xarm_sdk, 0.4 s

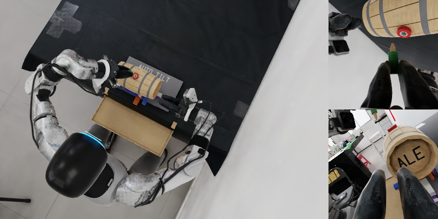R 307 -60 148, -6 100 -6, 83 2 -56, 15. L 312 77 229, 47 -57 -67, 46 81 -36, 11. Camera 101 -177 1220, 16 9 -98, 49 -87 0
right.set_servo_cartesian([306.8, -60.1, 148.0, -96.2, -56.0, 8.8])
right.set_gripper_position(168)
left.set_servo_cartesian([311.9, 77.4, 229.0, -151.7, 40.2, 169.4])
left.set_gripper_position(121)

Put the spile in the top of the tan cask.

right.set_gripper_position(164)
left.set_servo_cartesian([318.3, 71.7, 217.3, -169.0, 44.9, 159.1])
left.set_gripper_position(0)
